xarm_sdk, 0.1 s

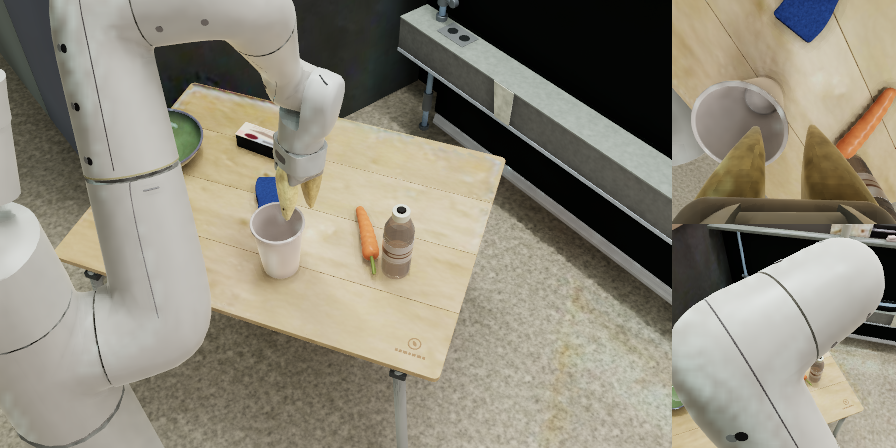R 520 15 137, -7 3 -100, 96 -27 -7, 46. Camera -142 -576 1099, 53 40 -75, 60 -80 0
arm.set_servo_cartesian([519.9, 15.3, 137.4, -175.7, -0.5, 74.2])
arm.set_gripper_position(262)

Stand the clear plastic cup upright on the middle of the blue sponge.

arm.set_servo_cartesian([516.7, 12.9, 115.3, -175.4, 0.0, 74.2])
arm.set_gripper_position(257)
